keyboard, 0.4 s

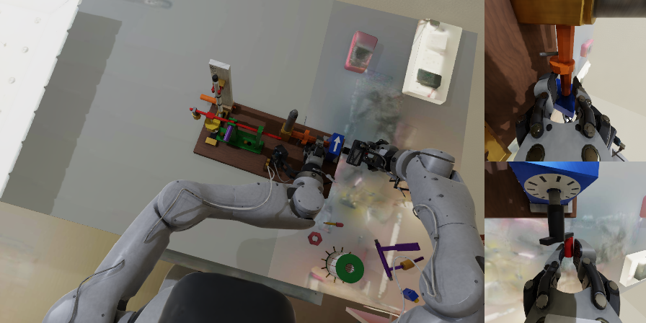R 374 973 244, -33 84 42, 31 -32 89, 16. L 229 956 266, 29 48 83, 16 -88 46, 24. Camera 1031, 0 98 21, 100 0 0

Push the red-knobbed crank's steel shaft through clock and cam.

R> a4 f1 w1 x16
